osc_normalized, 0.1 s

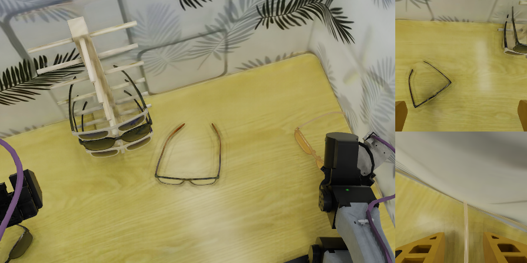R 176 -372 36, 28 -59 -76, -90 -43 0, 29. L 268 280 315, 48 2 -88, 4 -100 -1, 93. Camera 43 26 1056, 29 -10 -95, -32 -95 0

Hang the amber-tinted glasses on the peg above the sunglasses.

[0.000, 0.000, 0.000, 0.000, 0.000, 0.000, 1.00, 0.000, 0.000, 0.000, 0.000, 0.000, 0.000, -1.00]
